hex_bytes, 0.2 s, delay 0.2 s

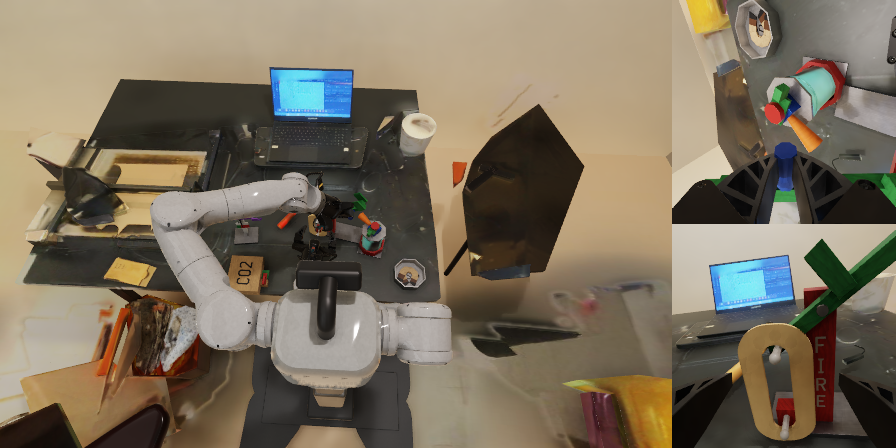R -58 1143 631, 12 19 97, 98 10 -15, 85. L 57 1029 632, 65 74 18, -76 62 21, 15. Camera 1261, 1 86 50, 100 -1 0

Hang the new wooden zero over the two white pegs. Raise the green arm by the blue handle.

8017FB7FD8008008000AB8008008008077FE7FEFFF
